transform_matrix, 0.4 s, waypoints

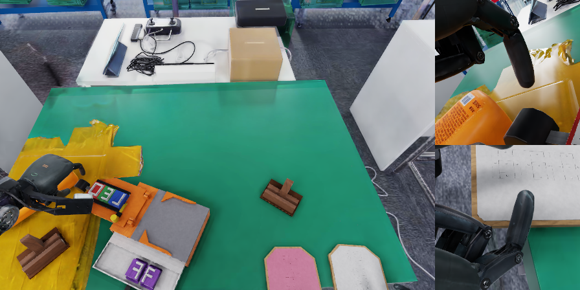R 214 -447 66, 71 68 -18, 37 -58 -73, 32, tips 77 129 63, 55 132 144, 33 95 74, 11 104 76, -11 113 68. L 497 370 92, 29 -5 -95, -77 58 -27, 48, tips 53 -122 100, 2 -145 152, -10 -96 73, -31 -98 75, -50 -97 68. Camera 153 -23 734, 59 -2 -81, -2 -100 1
right matrix: 0.601 0.371 0.707 0.214 -0.448 -0.576 0.684 -0.447 0.662 -0.728 -0.180 0.066; gripper: 0.032; thumb: 0.077 0.129 0.063; index: 0.055 0.132 0.144; middle: 0.033 0.095 0.074; ring: 0.011 0.104 0.076; little: -0.011 0.113 0.068
left matrix: -0.565 -0.771 0.295 0.497 -0.814 0.579 -0.047 0.370 -0.134 -0.266 -0.954 0.092; gripper: 0.048; thumb: 0.053 -0.122 0.100; index: 0.002 -0.145 0.152; middle: -0.010 -0.096 0.073; ring: -0.031 -0.098 0.075; little: -0.050 -0.097 0.068

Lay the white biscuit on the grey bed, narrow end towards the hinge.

right matrix: 0.375 -0.028 0.927 0.175 -0.866 -0.369 0.339 -0.446 0.332 -0.929 -0.162 0.051; thumb: 0.077 0.129 0.062; index: 0.055 0.131 0.143
left matrix: -0.565 -0.770 0.295 0.497 -0.814 0.579 -0.047 0.370 -0.135 -0.266 -0.954 0.092; gripper: 0.052; thumb: 0.052 -0.122 0.099; index: 0.002 -0.144 0.152
